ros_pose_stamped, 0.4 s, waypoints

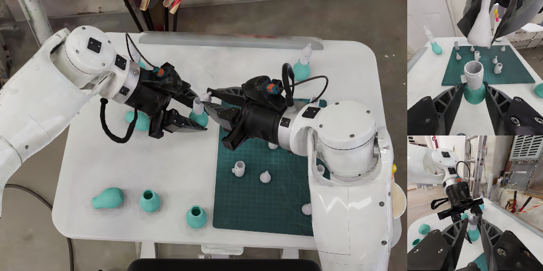R 465 21 158, 52 77 -37, 82 -57 -3, 20. L 476 41 67, -5 -76 -65, -100 8 -2, 37. Camera 0 0 855, 49 4 -87, 3 -100 -2
right_pose: {position: {x: 0.4654, y: 0.0214, z: 0.1578}, orientation: {x: -0.736, y: -0.376, z: -0.493, w: 0.273}}
right_gripper: {position: 0.0197}
left_pose: {position: {x: 0.4761, y: 0.0407, z: 0.0672}, orientation: {x: 0.612, y: -0.672, z: 0.288, w: 0.301}}
left_gripper: {position: 0.0374}

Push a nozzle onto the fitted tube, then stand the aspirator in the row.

right_pose: {position: {x: 0.4659, y: 0.0265, z: 0.1534}, orientation: {x: -0.734, y: -0.375, z: -0.494, w: 0.277}}
right_gripper: {position: 0.0000}
left_pose: {position: {x: 0.4761, y: 0.0407, z: 0.0671}, orientation: {x: 0.612, y: -0.671, z: 0.289, w: 0.302}}
left_gripper: {position: 0.0000}
